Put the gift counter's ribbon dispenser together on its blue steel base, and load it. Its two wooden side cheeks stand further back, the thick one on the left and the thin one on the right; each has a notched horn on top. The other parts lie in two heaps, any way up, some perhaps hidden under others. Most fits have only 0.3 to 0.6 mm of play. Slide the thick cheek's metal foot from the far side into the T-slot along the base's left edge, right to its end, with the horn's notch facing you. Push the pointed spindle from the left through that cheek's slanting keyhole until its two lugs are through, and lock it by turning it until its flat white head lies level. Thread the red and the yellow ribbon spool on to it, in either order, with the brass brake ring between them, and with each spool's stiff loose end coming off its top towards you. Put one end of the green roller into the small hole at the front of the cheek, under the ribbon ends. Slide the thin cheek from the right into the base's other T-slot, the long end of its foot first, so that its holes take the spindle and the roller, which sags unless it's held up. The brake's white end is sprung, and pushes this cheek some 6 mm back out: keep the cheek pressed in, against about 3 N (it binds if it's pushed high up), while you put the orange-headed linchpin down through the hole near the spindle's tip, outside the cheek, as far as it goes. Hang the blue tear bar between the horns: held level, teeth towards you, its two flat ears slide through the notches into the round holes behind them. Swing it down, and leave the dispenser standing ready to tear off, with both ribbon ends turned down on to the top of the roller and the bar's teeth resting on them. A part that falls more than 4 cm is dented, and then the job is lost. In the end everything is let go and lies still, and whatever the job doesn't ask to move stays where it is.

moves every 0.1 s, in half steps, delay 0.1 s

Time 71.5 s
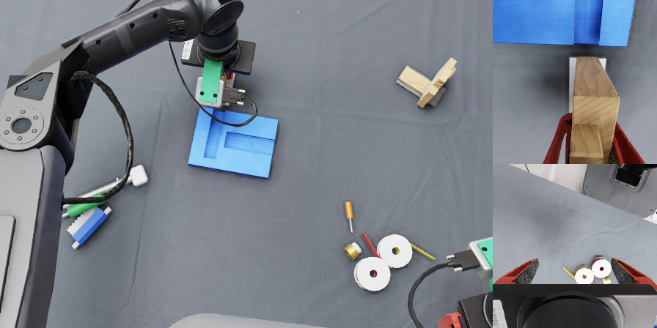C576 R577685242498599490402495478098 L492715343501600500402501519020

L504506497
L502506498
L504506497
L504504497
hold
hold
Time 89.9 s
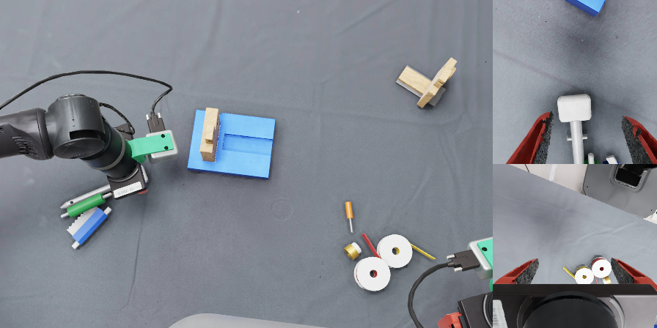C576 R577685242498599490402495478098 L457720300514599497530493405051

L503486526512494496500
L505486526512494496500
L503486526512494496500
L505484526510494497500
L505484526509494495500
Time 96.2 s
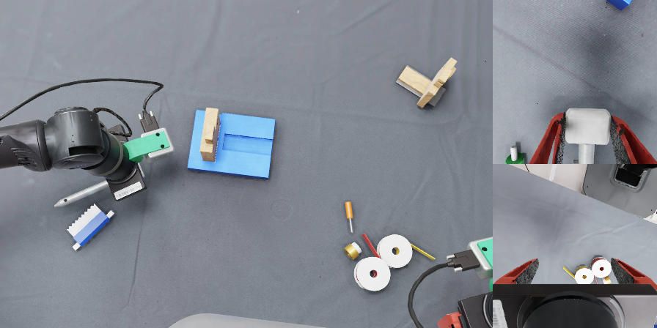C576 R577685242498599490402495478098 L455722302512599505538500408032

hold
hold
hold
hold
hold
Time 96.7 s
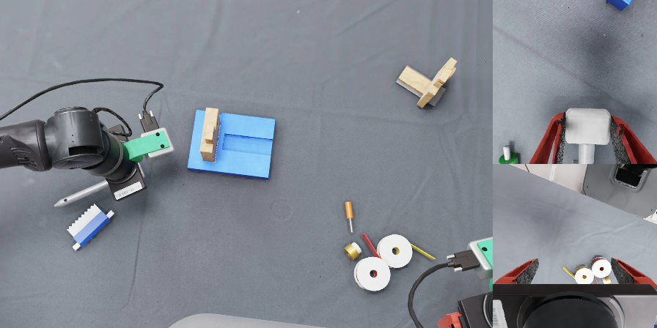C576 R577685242498599490402495478098 L455722302512599505538500408032

L491498507502494500490
L482494515502486500490
L477492521502482500490
L475492524502482500490
L477494523502484500490
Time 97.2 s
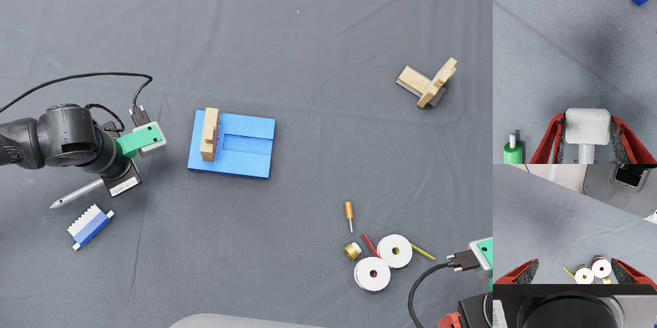C576 R577685242498599490402495478098 L452720303511599506546501411032

L475494524502484500490
L475492524502482500490
L475492524502480500490
L475492524502480500490
L478494519502486500490
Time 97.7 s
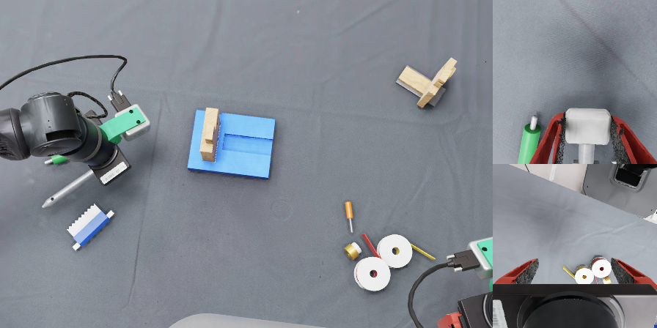C576 R577685242498599490402495478098 L447719308510599509558501419032

L478496519502486500490
L477496521500482498490
L473496524500480498490
L471494526502478500490
L480496519502486500490
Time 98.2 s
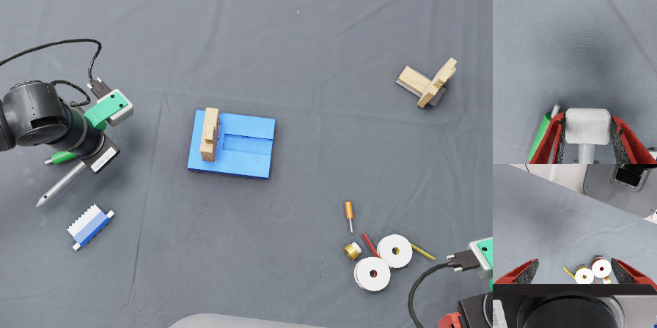C576 R577685242498599490402495478098 L442718312509599510569501428032

L482498519502486500490
L479500521500482500490
L475500524500480500490
L475500524502480500490
L475502524502478500490
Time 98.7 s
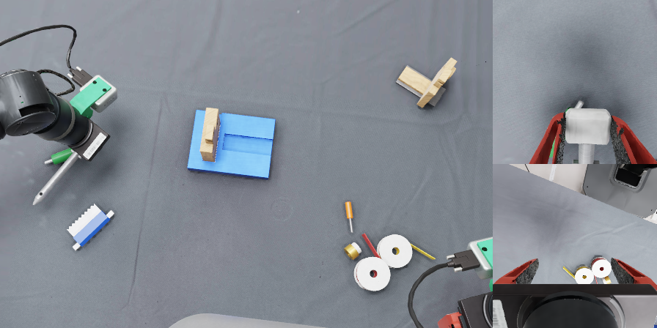C576 R577685242498599490402495478098 L437717316507599511579501438032

L473504524500478500490
L473504524500480498490
L475504524500480498490
L475506524500478500490
L477510523500476500490
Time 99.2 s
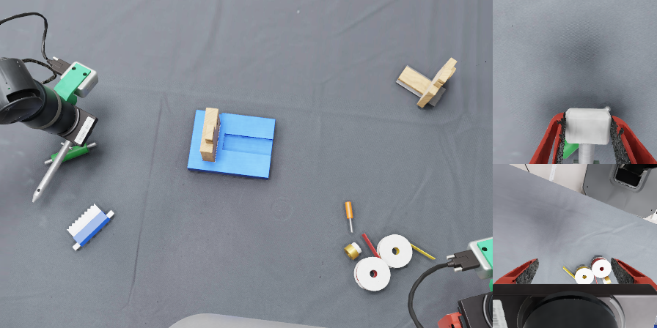C576 R577685242498599490402495478098 L431718321505599512589501453032

L481512523500476500490
L486512518500482500490
L488512516500484498490
L488512516500484498490
L484512516500482500490
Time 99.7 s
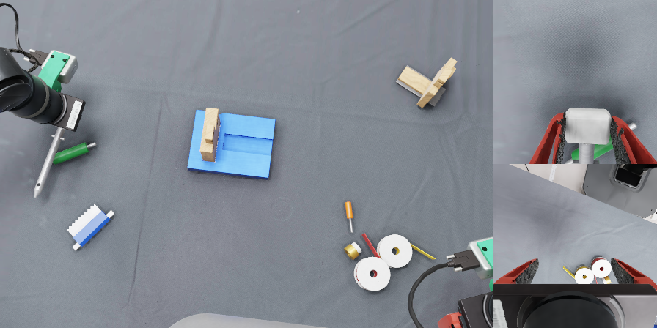C576 R577685242498599490402495478098 L425719325503599513596501471032

L486512516500484500490
L492512513500488500490
L493514509500490498490
L495518507500492498490
L495520507498494500490
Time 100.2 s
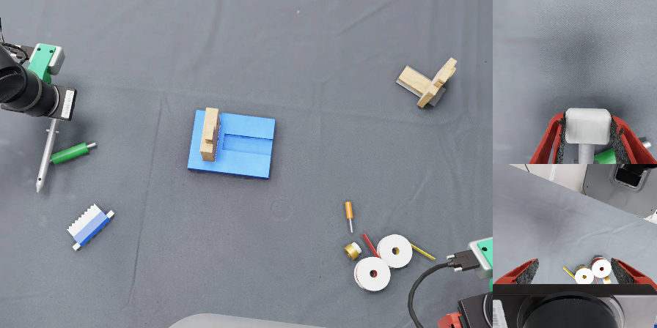C576 R577685242498599490402495478098 L422721329502599514598501482032

L497518506498494500490
L501516504
L501516504500496498490
L499516504500496500490
L498514502500496500490
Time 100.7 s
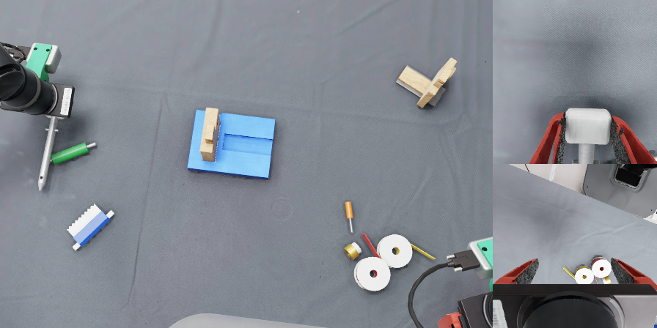C576 R577685242498599490402495478098 L420723330501599513599501486032

L502514502
L500514502
L502514502
L502512502
L504512501
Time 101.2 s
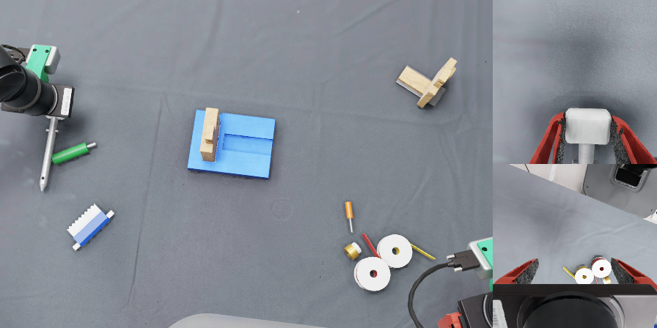C576 R577685242498599490402495478098 L420725330501599513599501488032

L504512501
L502512500
L502512500
L502514500
L504514499
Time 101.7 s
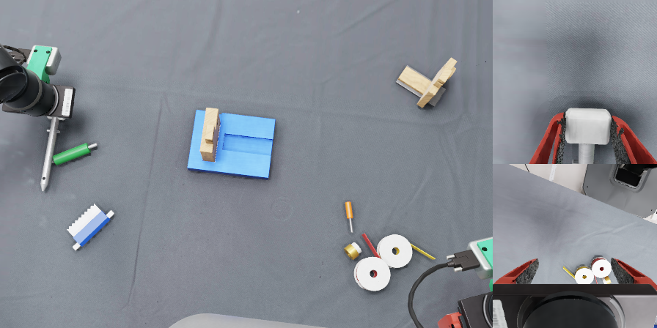C576 R577685242498599490402495478098 L420726330501599513599501488032

L506516499
L506514501
L506514499
L506514499
L506514499
